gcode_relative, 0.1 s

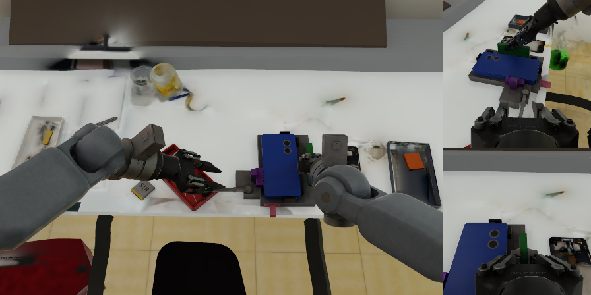R 689 -193 41, 70 0 -72, 0 -100 0, 12. L 599 24 86, 18 -74 -65, -98 -22 -2, 39. Camera 113 15 965, 54 0 -84, 1 -100 0

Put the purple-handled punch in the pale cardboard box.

T1 G91 G1 X0.0 Y0.0 Z0.0 A0.0 B0.0 C0.0 S0.0
T2 G91 G1 X7.1 Y-15.5 Z-0.8 A1.3 B0.1 C-4.3 S32.0
